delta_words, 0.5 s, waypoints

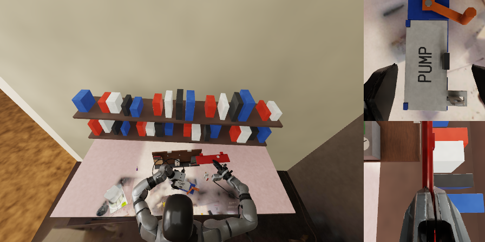R 232 820 434, -58 0 81, 1 -100 1, 3. L 15 953 345, 53 83 -15, -30 2 -95, 76. Camera 1021, 2 72 70, 100 -3 0

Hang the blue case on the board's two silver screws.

R tipaway 0 close 3 L right 10 up 1 away 3 cw 1 tipleft 3 open 1
